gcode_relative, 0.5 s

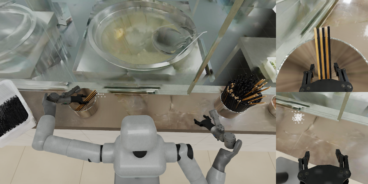R 260 -441 185, 77 27 -58, 35 -93 3, 72. L 459 419 110, 37 -66 -66, -87 -50 1, 54. Camera -155 24 1202, 53 -2 -85, -1 -100 2

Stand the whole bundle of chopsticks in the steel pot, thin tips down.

T2 G91 G1 X0.1 Y-0.6 Z27.5 A4.5 B0.8 C0.9 S54.3
